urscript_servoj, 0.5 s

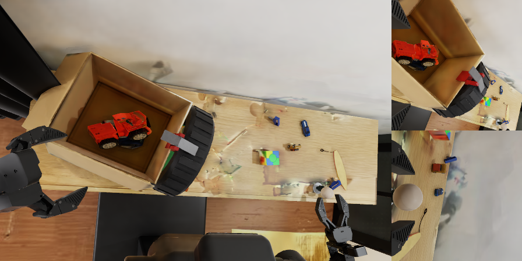R joints -111 -135 162 -68 -84 -61 62, 158 -624 68, 96 20 -18, 22 -97 10, 75. L joints -74 123 -31 -133 77 51 -73, 249 302 394, 28 -57 -77, -90 -44 0, 108. Camera 277 230 1019, 9 -27 -96, 8 -96 28
servoj([-1.9397, -2.3639, 2.8219, -1.1869, -1.4614, -1.0729, 1.0788]) # right
rq_move(79) # right
servoj([-1.2958, 2.1488, -0.5422, -2.3168, 1.3460, 0.8849, -1.2803]) # left
rq_move(0) # left

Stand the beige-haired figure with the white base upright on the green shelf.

servoj([-1.9735, -2.3899, 2.7849, -1.1891, -1.3977, -1.0267, 1.0669]) # right
rq_move(246) # right
rq_move(1) # left
